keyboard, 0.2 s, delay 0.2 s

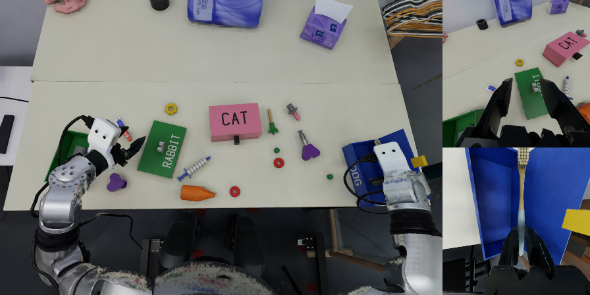R 464 607 94, 47 85 22, 84 -51 17, 10. L -193 553 187, 43 55 71, 85 0 -52, 45. Camera 691, 3 96 27, 100 -3 0

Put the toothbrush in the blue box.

R> d1 f14 i1 x10
